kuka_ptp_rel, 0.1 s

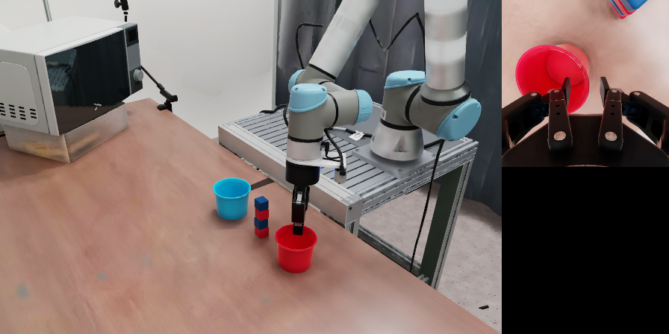R joints -9 -74 132 -153 -83 219, 465 96 72, 11 11 -99, -73 -67 -15, 40. Camera 1054 710 713, -51 -70 -50, -81 59 0

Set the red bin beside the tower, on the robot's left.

PTP_REL {A1 0.01, A2 -2.55, A3 -0.92, A4 3.39, A5 0.00, A6 0.01}
GRIP(40.3)
